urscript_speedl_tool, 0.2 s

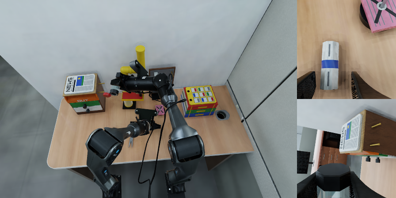R -154 583 469, -88 36 30, 41 90 14, 36. L -28 893 422, 7 87 49, 99 0 -13, 46. Camera 916, -2 83 55, 100 2 0

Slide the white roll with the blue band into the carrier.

speedl(in_tool([0.000, 0.000, 0.000, 0.00, 0.00, 0.00]), a=5) # right
rq_move(255) # right
speedl(in_tool([0.001, 0.000, 0.005, 0.00, 0.00, 0.00]), a=5) # left
rq_move(137) # left
